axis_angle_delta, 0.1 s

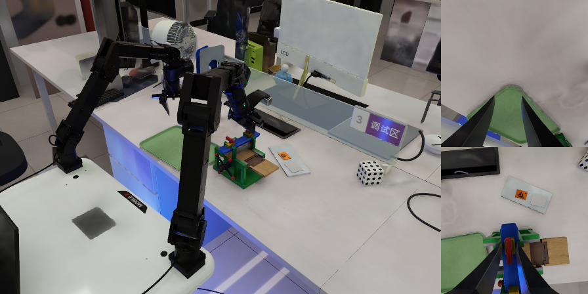R 420 -153 158, 42 -6 -91, -17 -98 -1, 23. L 442 252 62, -1 -1 -100, 75 -66 0, 40. Camera -377 -765 754, 61 57 -55, 68 -73 0

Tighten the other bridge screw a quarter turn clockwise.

right position: -0.6 0.0 0.9; rotation: -0.31 0.39 0.87 1.0; gripper: 2.4
left rotation: 0.54 -0.82 0.19 0.1; gripper: 4.1
